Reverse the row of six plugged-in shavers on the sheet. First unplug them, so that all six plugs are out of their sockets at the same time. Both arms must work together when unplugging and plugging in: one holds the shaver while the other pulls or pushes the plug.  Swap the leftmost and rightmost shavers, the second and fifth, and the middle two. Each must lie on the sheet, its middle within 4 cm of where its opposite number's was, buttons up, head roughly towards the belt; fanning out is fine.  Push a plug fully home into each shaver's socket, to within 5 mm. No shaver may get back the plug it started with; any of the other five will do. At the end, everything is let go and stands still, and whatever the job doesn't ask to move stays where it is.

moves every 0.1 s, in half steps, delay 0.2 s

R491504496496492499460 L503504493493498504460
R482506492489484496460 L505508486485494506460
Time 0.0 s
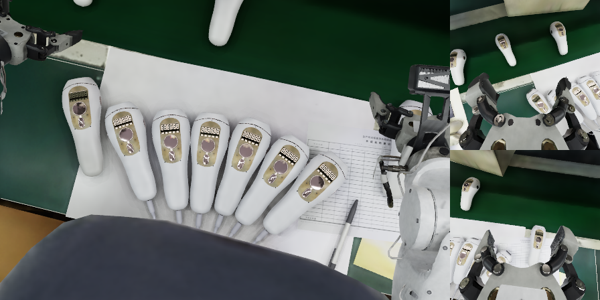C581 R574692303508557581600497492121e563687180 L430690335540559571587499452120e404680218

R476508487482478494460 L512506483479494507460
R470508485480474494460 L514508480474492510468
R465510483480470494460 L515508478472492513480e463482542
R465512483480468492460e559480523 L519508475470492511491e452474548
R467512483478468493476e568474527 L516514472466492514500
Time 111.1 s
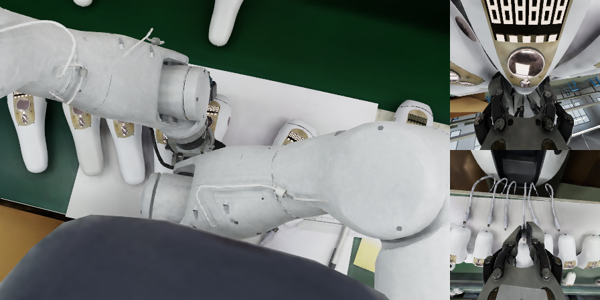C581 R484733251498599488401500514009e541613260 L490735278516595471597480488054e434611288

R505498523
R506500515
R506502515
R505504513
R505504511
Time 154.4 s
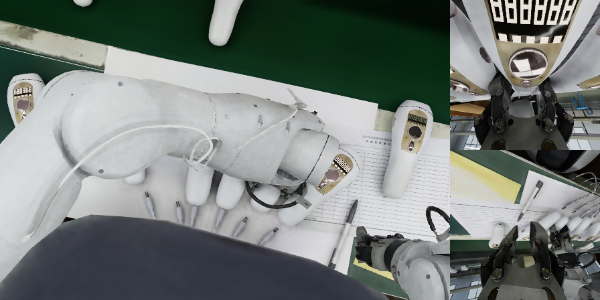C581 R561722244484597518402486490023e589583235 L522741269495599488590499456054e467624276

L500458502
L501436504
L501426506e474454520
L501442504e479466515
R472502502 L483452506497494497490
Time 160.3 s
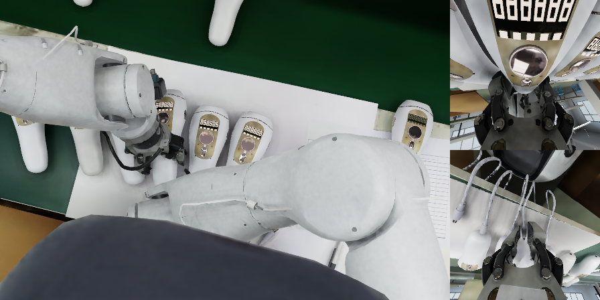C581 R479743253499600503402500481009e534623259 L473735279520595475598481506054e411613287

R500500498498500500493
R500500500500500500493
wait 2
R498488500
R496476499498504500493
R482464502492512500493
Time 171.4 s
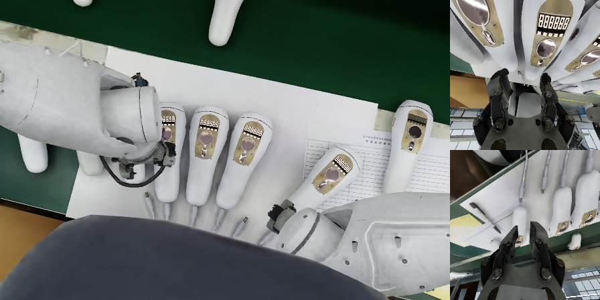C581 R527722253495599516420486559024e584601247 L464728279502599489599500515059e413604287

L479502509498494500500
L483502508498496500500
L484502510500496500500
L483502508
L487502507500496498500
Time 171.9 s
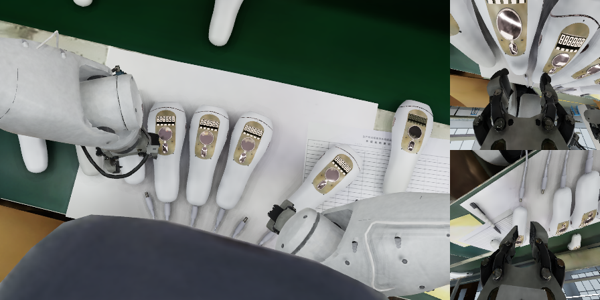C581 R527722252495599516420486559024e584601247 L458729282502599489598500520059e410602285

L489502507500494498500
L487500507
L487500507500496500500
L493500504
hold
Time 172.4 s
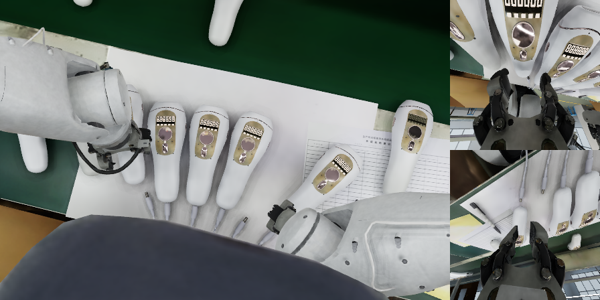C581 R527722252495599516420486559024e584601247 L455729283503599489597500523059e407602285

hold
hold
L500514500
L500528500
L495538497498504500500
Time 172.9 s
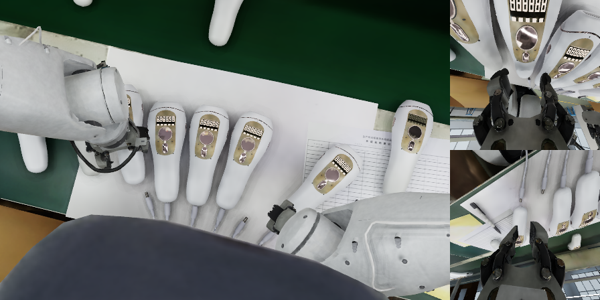C581 R527722252495599516420486559024e584601247 L455731284504599489597499524059e408604285

L493540496498506499500
L493538496498506500500
L493534496498506500500
L497528495
L495524495
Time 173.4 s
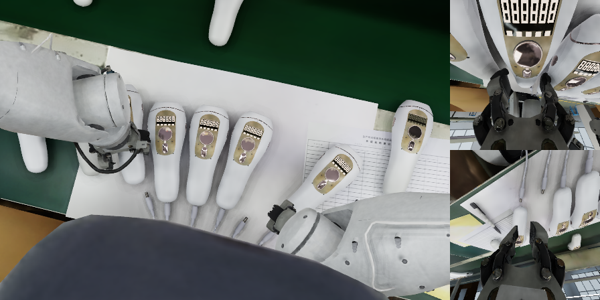C581 R527722252495599516420486559024e584601247 L454739284504599488598499519059e410608286

L497514497500502500481
L498506499500502502481
L498502499499500502487
L498502499498500500487e494506499
L498502499500500500487e491506498
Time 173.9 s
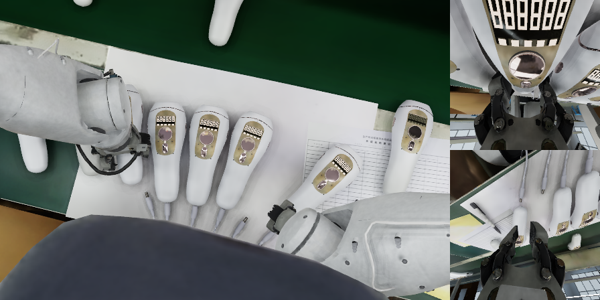C581 R527722252495599516420486559024e584601247 L454741283503599488598499518054e411610286

hold
hold
L498478499
L498456499
L506434501
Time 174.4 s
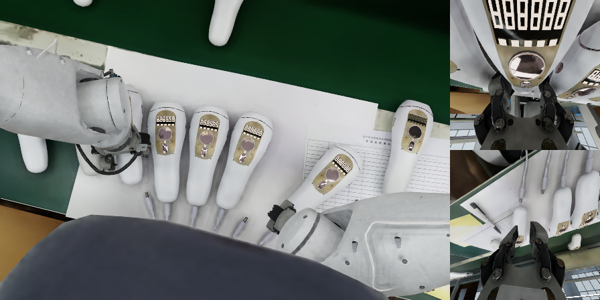C581 R527722252495599515420486559024e584601247 L453739283503599488598499518054e409608286

L509426502
L509440502
L533452499499510494490
L557458491496518493490
L548470495499514494490
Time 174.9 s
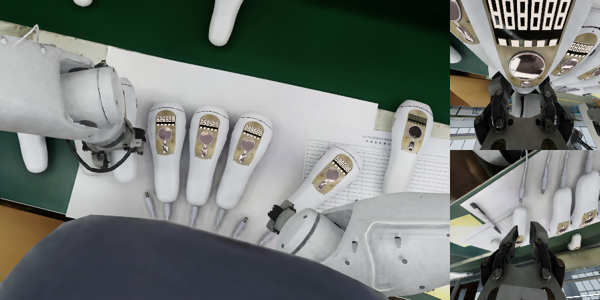C581 R527722252495599515420486559024e584601247 L455726282503599487599499516054e407601284

L552484494497514495490
L563492487494518493490
L579494486496522491490
L549496491497514495490
L551496490497516495490
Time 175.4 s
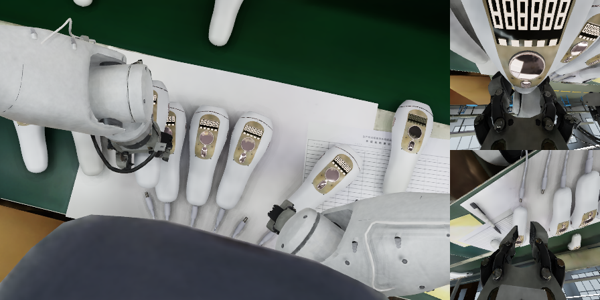C581 R527722252495599515420486559024e584601247 L471722279507598482600493500054e416599286

L563496489496520493490
L581494485494522491490
L552496492497514495490
L552496492497514495490
L563494487494518493490
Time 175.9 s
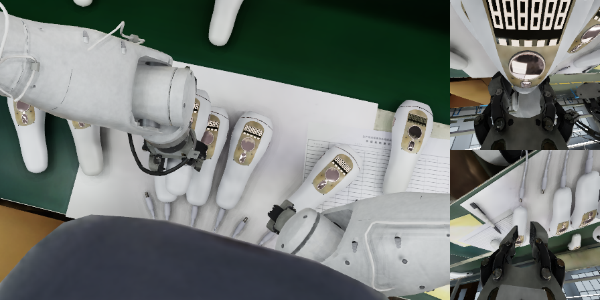C581 R527722252495599515420486559024e584601247 L484722276508597477598489486054e427601288

L580492483496522491490e546522502
L551496490499514494490e525520500
L553496488494512493490
L563496487494518493490
L579492486494522491490
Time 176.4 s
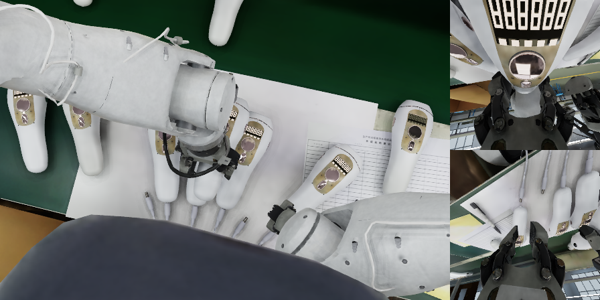C581 R527722252495599515420486559024e584601247 L498721273509595471594483472054e437605287

L553494490497514495490
L552498492497514495490
L563498487496518493490e541528492
L576496482496520491490e549534489
R476512495496498499500 L566516483494516491490
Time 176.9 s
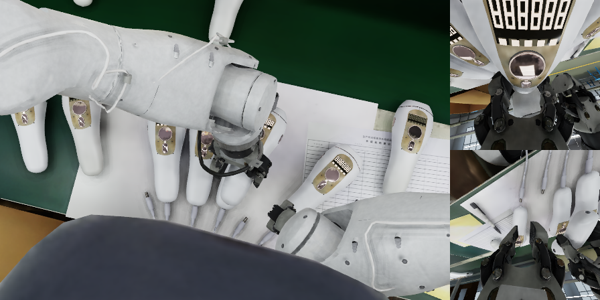C581 R527722252495599515420486559024e582602248 L512720271509594467588477459054e447609286

R453522491493496496500 L556536487494514493490
R434528489492492494500 L529546493498508499490
R431530487492492494500 L510546498
R438528490492494494500 L500542500
R456518496495496497500 L501526498e497532497
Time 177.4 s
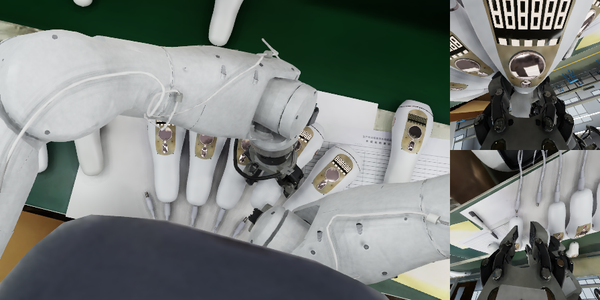C581 R517727249499600509418494557023e574607254 L522728269509593463583473452054e457618282

R469520497498496499500e474532510 L501518498e494526499
R474524496497496497500e478534509 L505512497
R474524494 L503510497
R477518497498498499500 L503508497
R483514498 L501508498
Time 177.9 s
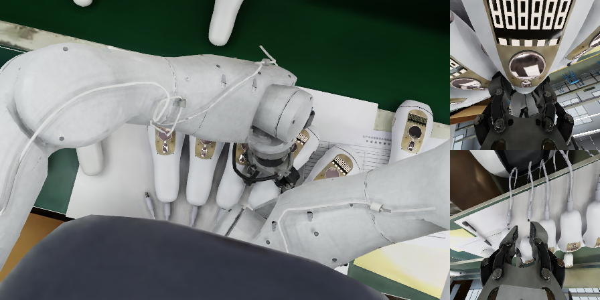C581 R509733248502600505416499554024e564615258 L522734268509593463583473452054e457624281

R488508501 L502504500
R494510499
R494512501
R496514501
R498514500 Le492508502
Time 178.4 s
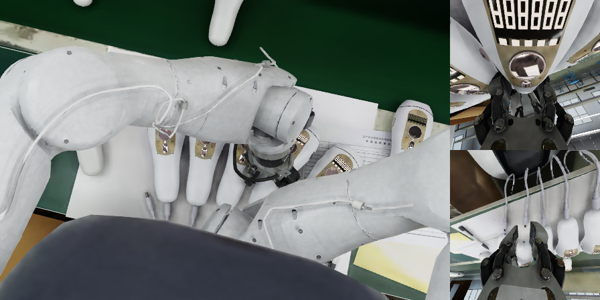C581 R507735248502600504416499554024e561618258 L522735268509593463583473452054e457625281

R498514500 Le490510502
R498508500
hold
hold
hold
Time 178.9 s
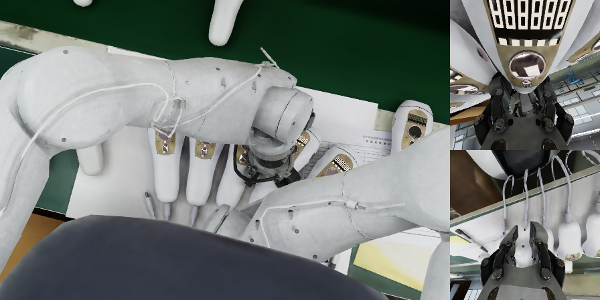C581 R506737248502600504416499554024e561620259 L522735268509592463583472452054e456626281

R494510499496502501500
R491518498493504504500
R493522497495504503500
R498524499496502501500
R500520500
R500516500
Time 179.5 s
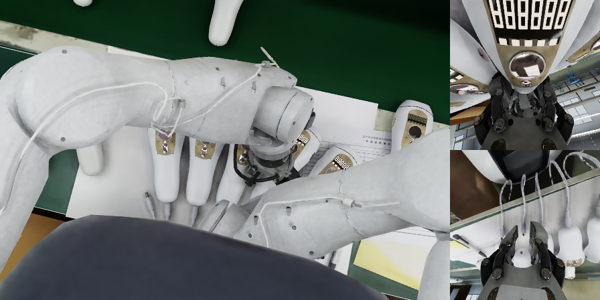C581 R505742247500600500417500555024e560623259 L522735268509592463583472452054e456627281

R500508498500500500477
R500502498500500500477
R500500500500500500488
R500500502500500500492
R500500500500500500492
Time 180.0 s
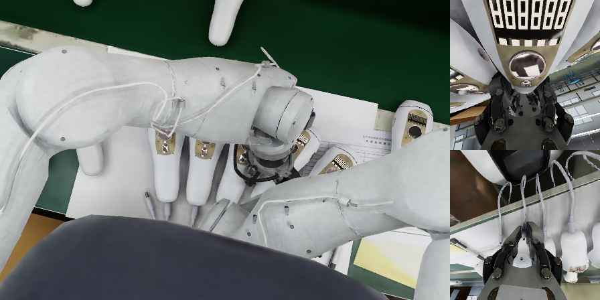C581 R505743247500600500417500555009e560624258 L522735268509592463583472452054e456627281

R500500502500500500492
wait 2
R500490500
R500480500
R504466501495498505492
R509458504491496506492
R510460508493496506492
R505466505495494505492e535478490
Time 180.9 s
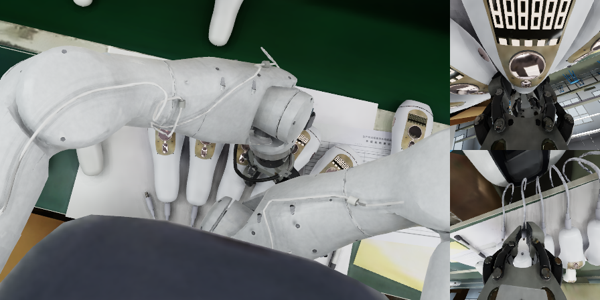C581 R506738246498600496416501554009e563621258 L522735268509592463583472452054e456627281

R505480503e525492492
R500492502
hold
hold
hold
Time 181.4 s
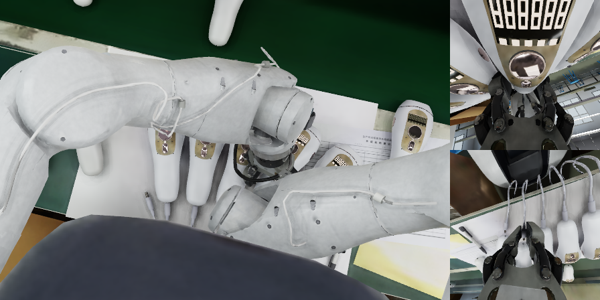C581 R507734247496600493414500552009e567617257 L522735268509592463583472452054e456627281

R501496504502502500492
R504494507
R506494509
R506496509
R503498505
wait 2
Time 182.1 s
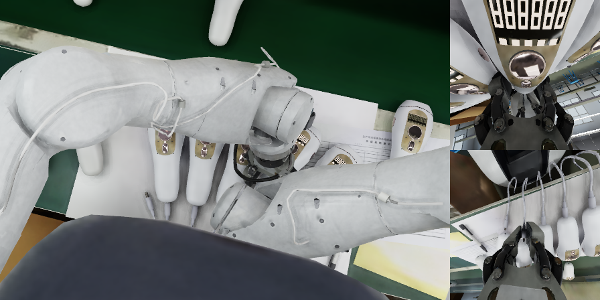C581 R508733248496600494415500552009e568616257 L522735268509592463583472452054e456627281

hold
R503502503502500500492
R503502505
R505502505
R505504505
R503504505
R503504503
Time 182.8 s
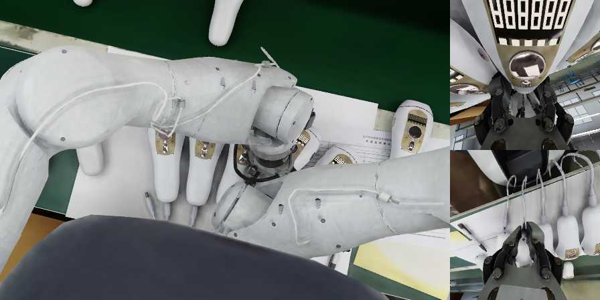C581 R508733249496600495415499552009e569616256 L522735268509592463583472452054e456627281

R502502501
R504502501
R504502501
R504502501
R505502503
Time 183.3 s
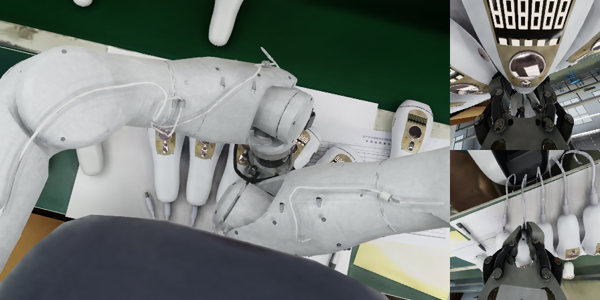C581 R508733250496600495415499552009e569616256 L522735268509592463583472452054e456627281

R505502505
R503502505
R503500503
hold
hold
hold
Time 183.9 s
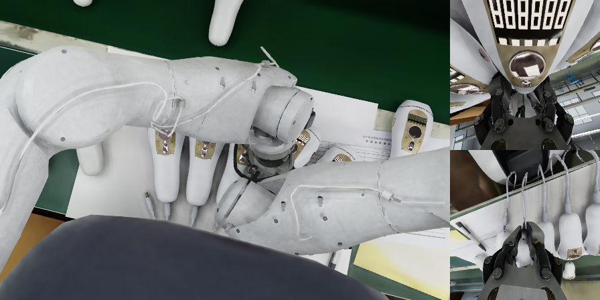C581 R509733250497600495415500552009e569616256 L522735268509593463583472452054e456627281

hold
R501498504
R503498505
R504498507
R505498511
R507500513
R508500515
R507500513
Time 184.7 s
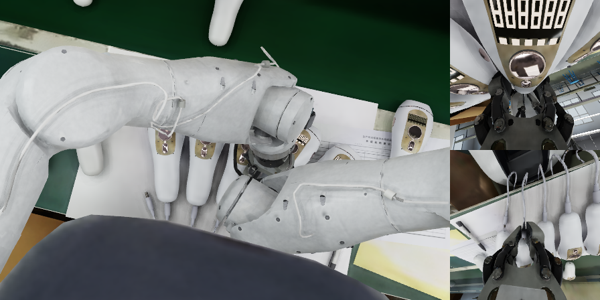C581 R509733251496600494414500552009e570616256 L522735268510593463583472452054e456627281

R505500513
R505502511
R505500511
R505500511
R505500511
R504500507
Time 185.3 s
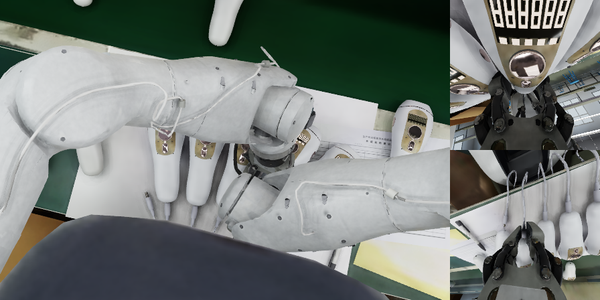C581 R510733252496600494414500552009e570616256 L522735268509593463583472452054e456627281

R501500506
R501500504
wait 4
R500500498
R500500498502502500516
R500500498502500500516
R499500496500500500513
R498502490
R497502488
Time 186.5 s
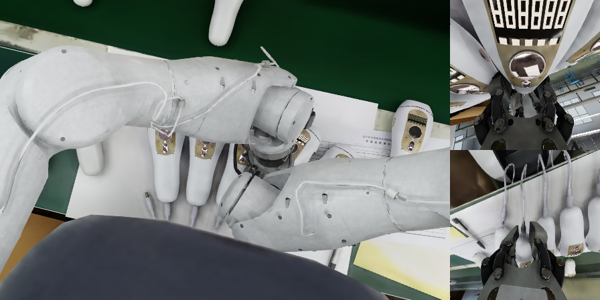C581 R511733253497600497415499552023e570615256 L522735268509592463583472452054e456627281

R497502488
R497502488
R498500490
R498500492
R501484494
R503466497498498500500
R527460502504488501500
R549464499509482504500
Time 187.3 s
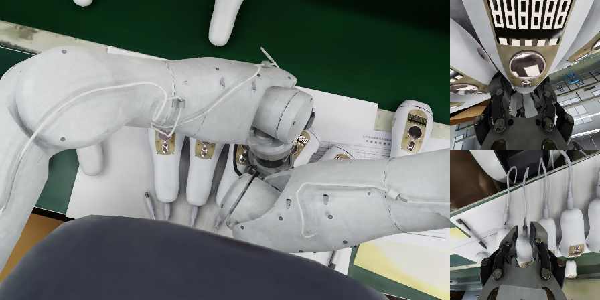C581 R512730252497600496414499551024e573612254 L522735268509592463583472452054e456627281

R568482490509478502500
R571494487509478502500
R571500486507478503500
R571500486507478503500 L498502499505500503490
R573500487509478502500 L495506497509500504490
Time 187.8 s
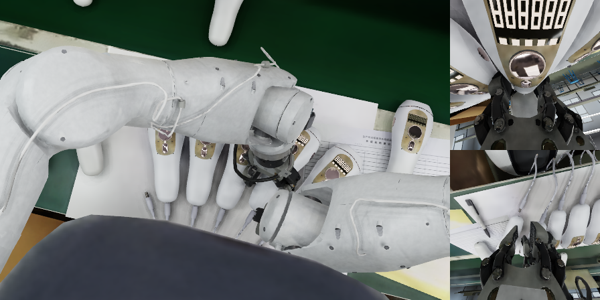C581 R528727249494600503405493531024e584604247 L522735268509593464583473452054e456627281

R573500487508480500500 L496504493510500506490e498502500
R573500487508478500500 L494506493514500509490
R573500487509478502500 L497506488516498508490
R575500487509480502500 L494506485516500508490
R575502487508478500500 L497506488516500508490
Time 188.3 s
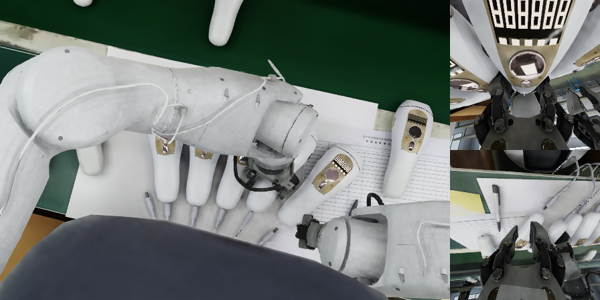C581 R543727247490599509401489512024e592598240 L520737267503597475585484450054e457627281

R575502487508478500500 L498506490514500509490
R573500487506478501500 L495506489514500509490
R575500487508478500500 L496508491510500506490
R580502490510478500500e513480474 L498510490505500505490
R577502488508480500500 L497512497505500503490
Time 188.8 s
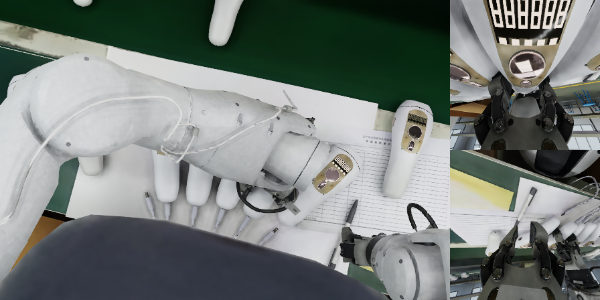C581 R560728243485598513401487489024e595591233 L519739265496599487586497449054e461627279

R576494490508482500500 L498510499
R576486492508482500500 L498510500
R565486495508486500500 L500508500
R551476496506492499500 L500504500502500501514
R542464494502496500500e477464497 L500502500500500500505e510490498
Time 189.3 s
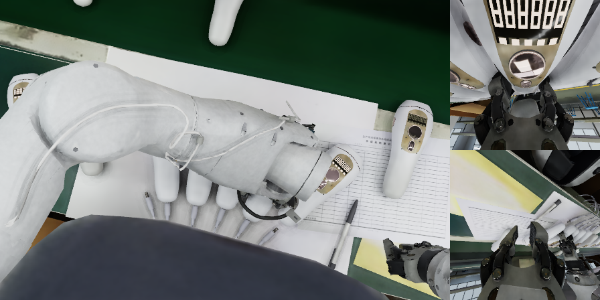C581 R579726239481597517405487471024e596585229 L519741265494599490586499449055e462628278

R527474502e477474505 Le508490498
R514490505 L498500509
R501498504 L499478504
R499498504 L500458500
R499498504 L510442500500502500500
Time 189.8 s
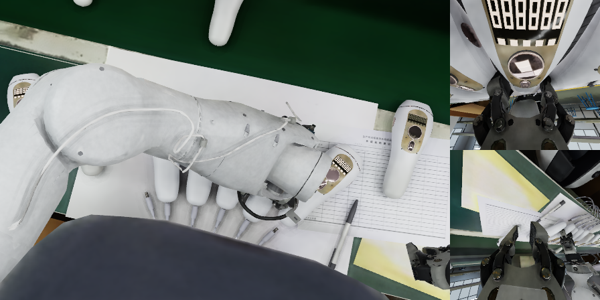C581 R583722238481597517406487470024e594582228 L519739265494599490586500449059e463625278

R499498504 L518434498500504500500
R501498504e486500518 L541456492500512500500
Re482502521 L553482490500518500500
R501502496 L551496490502516500500
L536498498502510500500
